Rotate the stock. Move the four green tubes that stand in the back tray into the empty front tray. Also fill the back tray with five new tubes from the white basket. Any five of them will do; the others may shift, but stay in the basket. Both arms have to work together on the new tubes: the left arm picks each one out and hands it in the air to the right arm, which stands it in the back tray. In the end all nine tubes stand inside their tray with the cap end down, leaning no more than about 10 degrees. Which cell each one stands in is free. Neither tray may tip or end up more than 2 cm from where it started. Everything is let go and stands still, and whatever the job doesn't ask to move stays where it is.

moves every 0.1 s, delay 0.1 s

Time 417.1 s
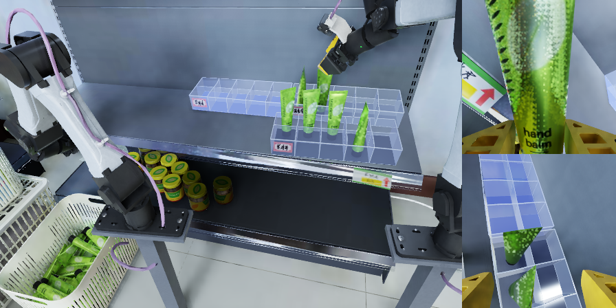C540 R561603459443559557551471581060 L389637448528535589572430505030

R495482507511501498500 L513451535522517518490
R495482507511501498500 L516454535521517517490
R495481507512501498500 L518457535520518516490
R495481506511501498500 L518459534519517515490
R495481506511501498500 L523463536519518515490
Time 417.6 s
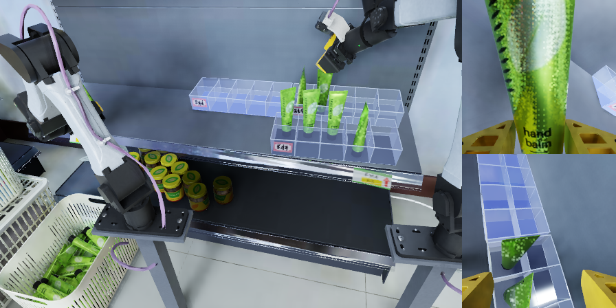C540 R559601459443557559550466580060 L394628461538528588580442484030

R495482506511502498500 L527470535518518513490
R496482506511502498500 L527475532517518512490
R496481505511502498500 L530479533516518511490
R496481505512502498500 L532485532515518510490
R496482505511502498500 L532487530514517509490
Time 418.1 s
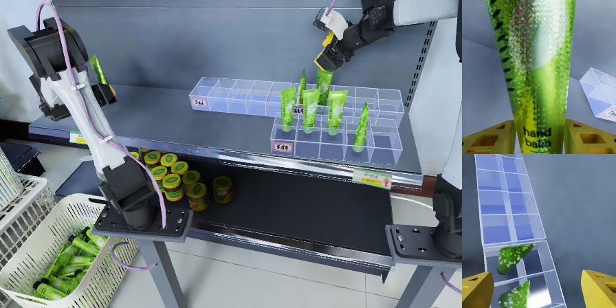C540 R558598460443555561549462579060 L404621473548523585582453466030

R495482505511501498500 L535488530515517508490
R495481506511501498500 L536488529515517508490
R496481506511502499500 L535488527515516508490
R495479505512502499500 L537488527515516508490
R495478505512502499500 L539489526515516508490
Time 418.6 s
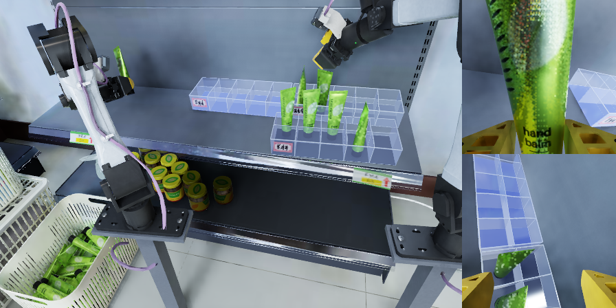C540 R557597460443553563548459578060 L417620484559520578578460451030

R495479505512502499500 L539490525515516507490
R495480505512502499500 L541491524515516507490
R496480505511502499500 L542492523515516507490
R496480505511502499500 L542492522516516507490
R496479505512502499500 L544492520516516506490
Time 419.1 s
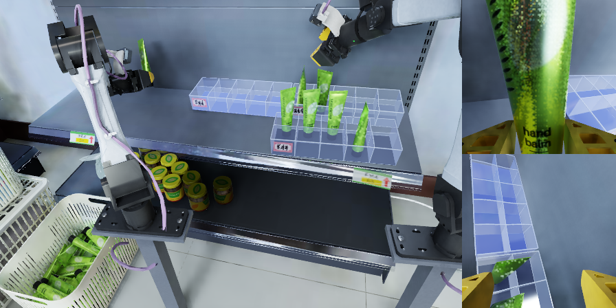C540 R555594460443550565547455576060 L432619493569518570571468437030

R496478504512502499500 L545492518516516506490
R496478504512502499500 L545492517516515506490
R496480504511502499500 L532491513515512505490
R496481504511502499500 L533491511515512504490
R496481504511503499500 L535492511516513504490
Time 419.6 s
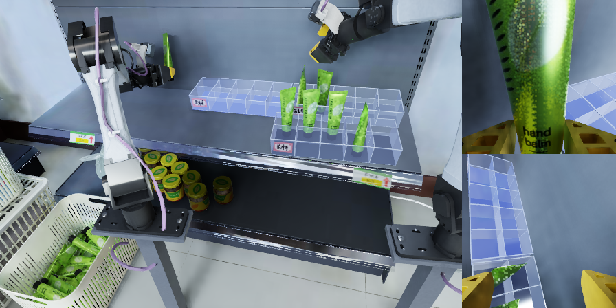C540 R554592461443547567547451574060 L448618499578515561563477426030

R496480503511503499500 L543491513517514504490
R497481504510503499500 L537492509515513504490
R497480504511502500500 L539490507516513504490
R498480504511502500500 L538489506517513504490
R497478504511502500500 L543489507519514504490
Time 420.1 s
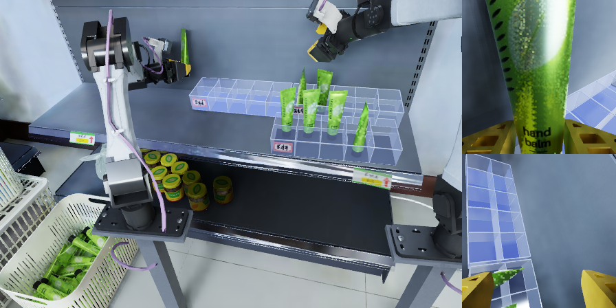C540 R553591461443545569546449572060 L462617503584513553555485418030

R497479503510502500500 L536491505516513503490
R496478503511503500500 L541490503516513502490
R496478503511503500500 L545488503516513502490
R496477503512503500500 L551487503517514502490
R497479503511503500500 L543490502515512501490
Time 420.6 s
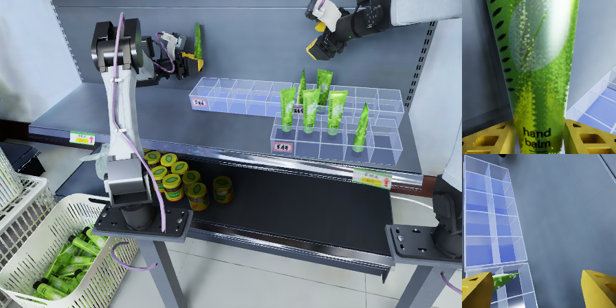C540 R552589461443543570546446571060 L474613504589508544545499411030

R498480503511503500500 L543489501515511501490
R497480503511503500500 L541490500515511501490
R497479503511503500500 L546487501517511501490
R497479503510502500500 L543486502517509501490
R500500500500500500500 L500500500500500500490
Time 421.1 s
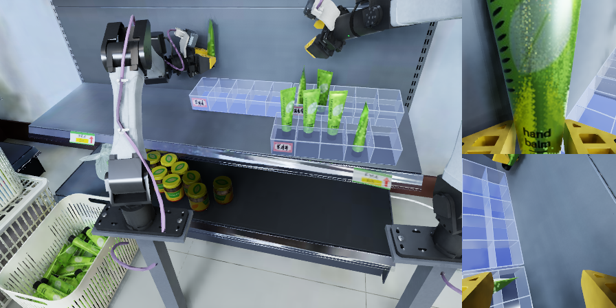C540 R551587461443541571546444569060 L483612503594505534534505406030

R500500500 L500500500
L492503502
R498497500 L495502501
R498495501 L495501501
R498495502 L496501501
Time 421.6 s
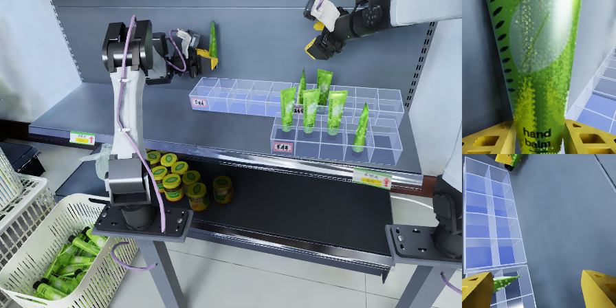C540 R551588460443543570545445570060 L485612502594505533533504406030

R498494502503500501500 L496501501
R498494502503500501500 L496501501
R496494502503498501500 L494490496503500500490
R494494501503497501500 L493479492506500500490
R492494501503496502500 L493479487506500500490
R491495501503495502500 L493473485508500500490
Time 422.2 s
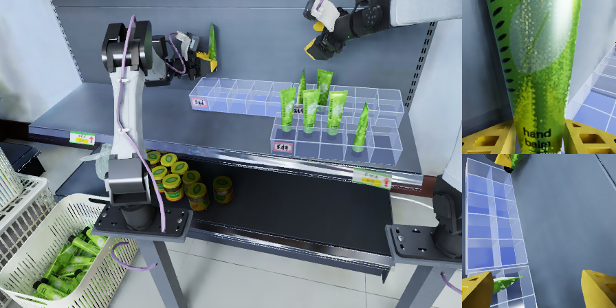C540 R551588460442543570545445571060 L484614501594506534534501406030

R490495502503493503500 L495470485510501501490
R488495502503492503500 L495472485511501501490
R486495502503491504500 L498475486511501501490
R485496503502490504500 L500477485512501501490
R485498503502489504500 L506476486514501502490
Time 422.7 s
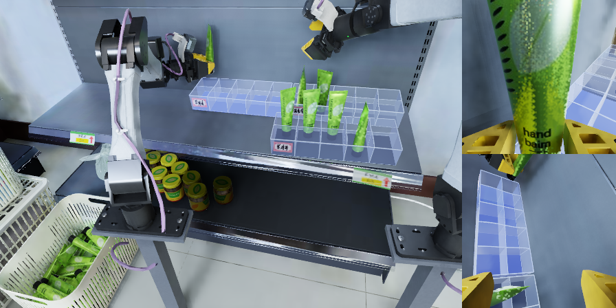C540 R548587458435540565541447574060 L482613496594507535535500406030

R484498503502488504500 L511472486517501502490
R485499502502488504500 L521468486521500503490
R486499501502488504500 L530466485524500504490
R488499501501489504500 L542465483526500505490
R489500501501490504500 L547464482528500505490
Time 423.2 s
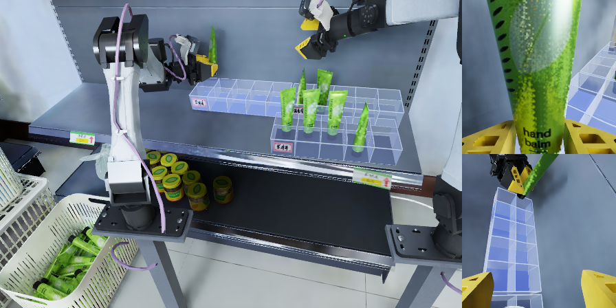C540 R542586456424536554532448579060 L489611489593507536535509407030

R491500502501492504500 L539465486526499504490
R492502501501492504500 L536466485527497503490
R493502502501492503500 L534466484527496503490
R494501503502493503500 L532468484526497502490
R494499504502493503500 L535466481527497502490
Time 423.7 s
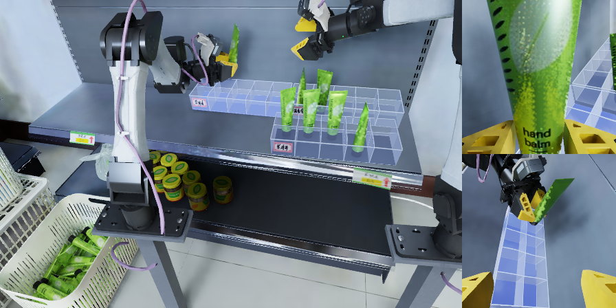C540 R539585454418534547527450582060 L502609483592506538535526410030

R495500503501494503500 L535466479527496501490
R496500504501495503500 L530467480525496501490
R497502504501495503500 L527467481525497500490
R498503505501496502500 L522467484523497499490
R498502506502497502500 L518469485522496499490
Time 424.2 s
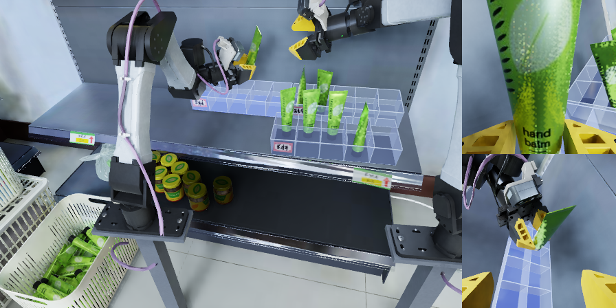C540 R537585453414531541522451584060 L515607475591503541535543417030

R499502507502497502500 L517470485520497498490
R499501507502498501500 L513469488518498498490
R500502507 L511469490517498498490
R500502507501498501500 L509470491516499498490
R500503506 L509471489515499497490
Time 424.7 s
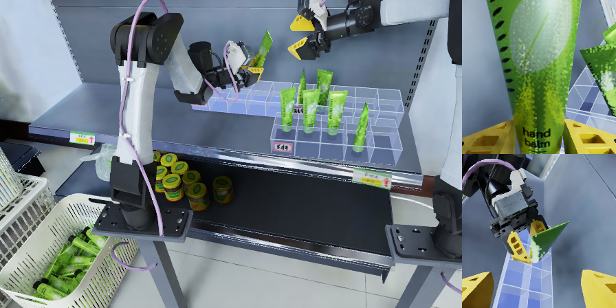C540 R536584453413530539521450584060 L520607471590502543536550421030

R500503506 L510472489515500497490
R500505506500498501500 L510472488515500497490
R500505506 L510472489515500497490
R500505505 L507472491513500497490
R500502503 L505471493512500497490
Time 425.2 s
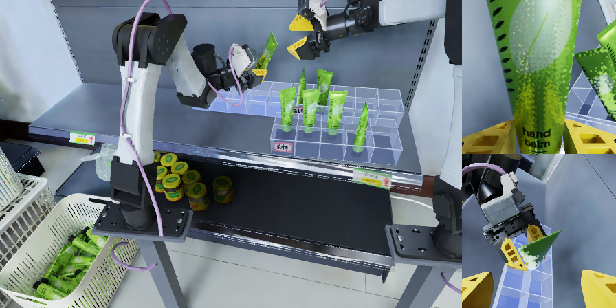C540 R536585453412529537519451585060 L522607469590501544537553424030

R500498501 L504471494512500497490
R500497501 L504471494512501497490
R500498501 L504472494511501497490
L504473494511501497490
L504475494510501497490
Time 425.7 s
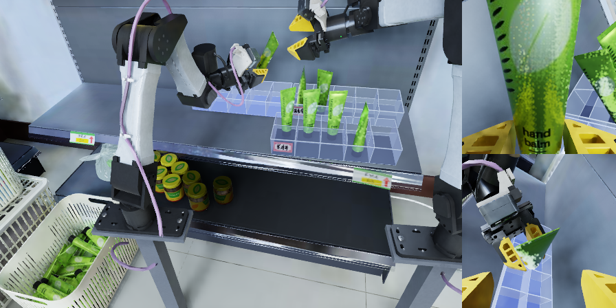C540 R536585454411528537519450584060 L522605469590500545537556426030

L502482496507501497490
L501492499504500499490
hold
L500502501
L500503501
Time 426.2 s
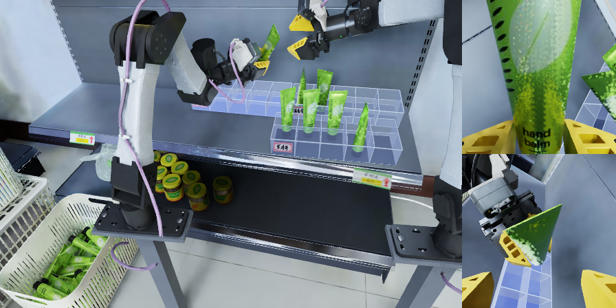C540 R536585454411528537519450584060 L523599467590493543538561430030

L500503501
L500503501
L500502501
L500502501
L500502500
L500502500
L500502500
R487504505501498499500 L500502500
R477507509501496498500 L500502500
R470509510501494498500 L500502500
R474509504500495498500 L500502500
R477509500499497498500 L500502500
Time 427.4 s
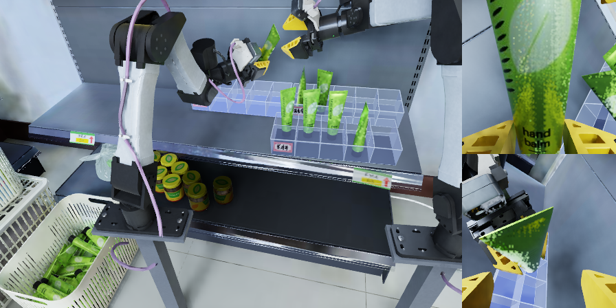C540 R531586458410528535516448584060 L523599467590493544538561431030

R481508499498499498500 L500502500
R482508501 L500502500
R483509502498501498500 L500502500
R486509503498501498500 L500502500
R488507503498502498500 L500502500
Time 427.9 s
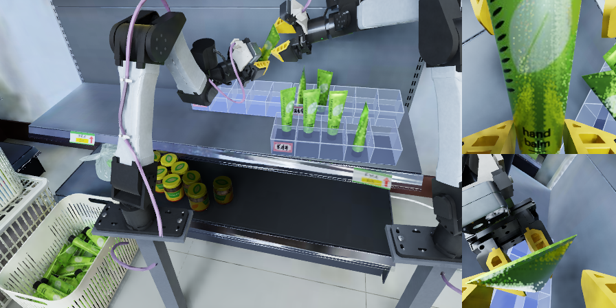C540 R525588459409528531513447584060 L523599467590493544538561431030

R488506503498502499500 L500502500
R487505503498502499500 L500502500
R487505503498502499500
R490504502499502499500
R493503501499503499500
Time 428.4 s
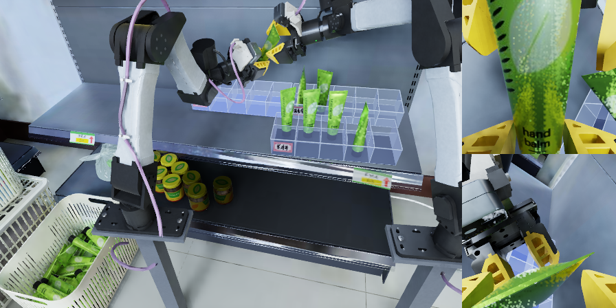C540 R522589460409529531512448584060 L523599467590494544538561431030

R495502501499503499500
R495502501
R495502500
R495502500
R496502499
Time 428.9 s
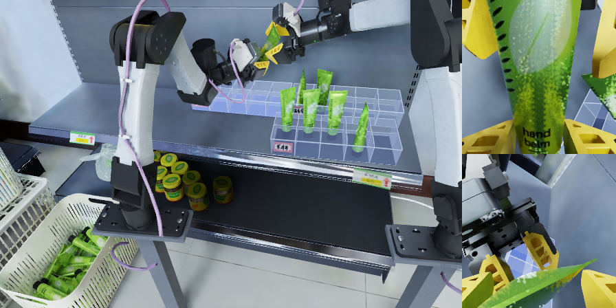C540 R522590460410529532512447584060 L523600467590494544538561430030

R497501500
hold
hold
hold
hold
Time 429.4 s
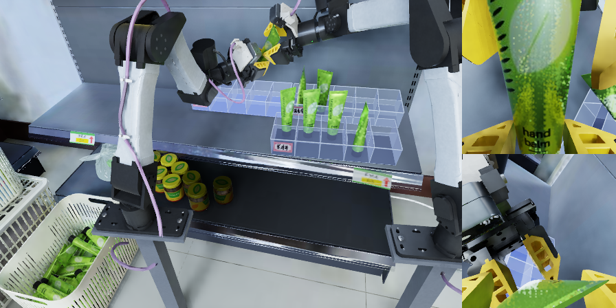C540 R521590460410530533514448584060 L523600467590494544538561430030

hold
R500500499500499500460
R500501499500499500460
R500501499500499500460
R501500499500499500465
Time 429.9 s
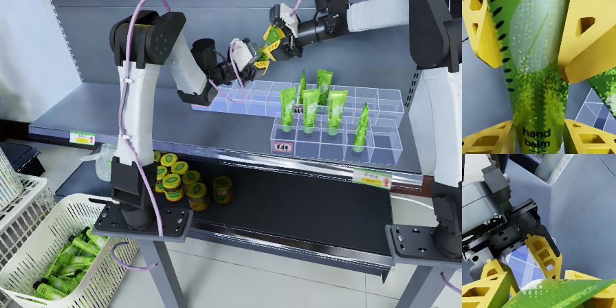C540 R521590460410530533513448585035 L523600468589494544539560430030

R501500499500499500465
R501500499500500500465
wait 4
L500501500500501500514
L500501500500501500509
L500501500500501500508
hold
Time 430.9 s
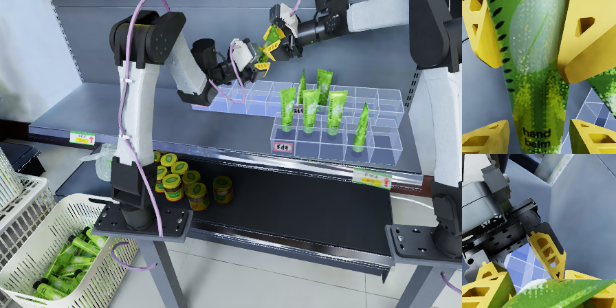C540 R521590460410530533513448585035 L523600468589494544539561431039

hold
hold
R500498500
R500497500 L496492498501500499500
R500497500 L493484496503500498500
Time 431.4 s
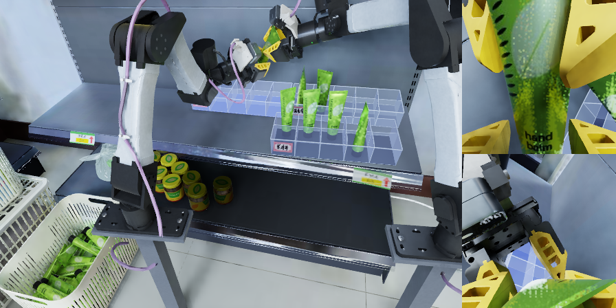C540 R521591460410531532513449585035 L523600467590494543538561430039

R500497500 L484485492503499498500
R500498500 L475486489503499498500
R500498500 L465492496502496499500
R500497500 L461498504500494499500
R500497500 L464502507499494499500
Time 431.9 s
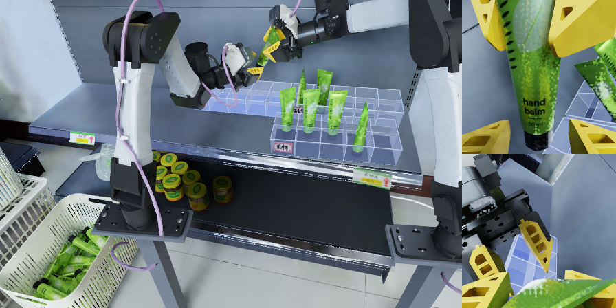C540 R521591460410531532513449585035 L517602466589497545538559429039

R500498500 L464501511498492500500
R500498500 L463500515498491500500
R500498500 L461501519497489500500
R500498500 L470500514497492500500
R500498500 L469504514495491500500
